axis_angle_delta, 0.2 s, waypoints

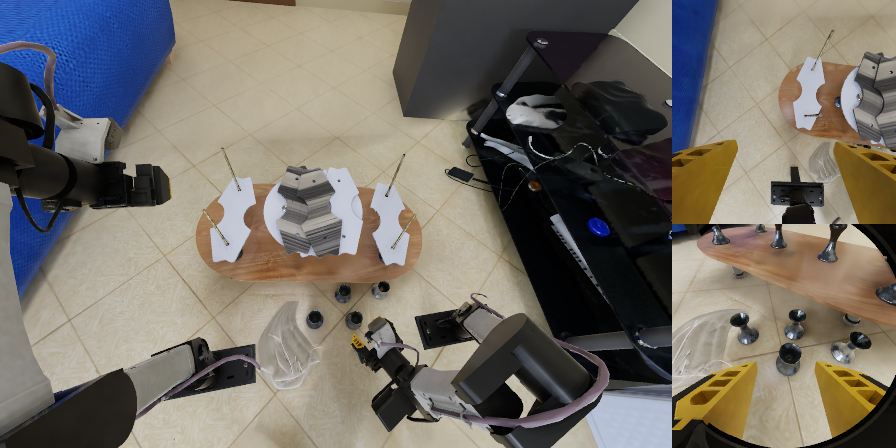R 31 -78 116, 78 35 -51, 43 -90 3, 60. L 272 352 474, 48 1 -88, -1 -100 -1, 94. Camera -31 75 835, 48 -15 -86, -17 -98 8

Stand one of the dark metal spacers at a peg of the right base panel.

right position: 0.3 -0.8 -1.4; rotation: 0.54 -0.74 0.39 5.2; gripper: 5.9
